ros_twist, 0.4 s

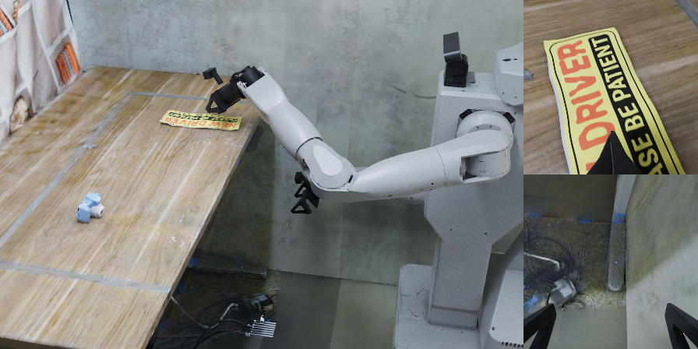R 601 -300 -446, 78 -8 -62, 1 -99 14, 89. L 846 -9 53, 72 -24 -65, -31 -95 1, 0. Base. Camera 238 2056 1019, 18 -85 -49, -98 -21 0

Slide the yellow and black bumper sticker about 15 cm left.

right_twist: {linear: {x: 0.000, y: 0.000, z: 0.000}, angular: {x: 0.00, y: 0.00, z: 0.00}}
right_gripper: {position: 0.089}
left_twist: {linear: {x: 0.118, y: 0.038, z: -0.062}, angular: {x: 0.07, y: 0.19, z: 0.05}}
left_gripper: {position: 0.000}
cmd_vel: {linear: {x: 0.000, y: 0.000}, angular: {z: 0.000}}
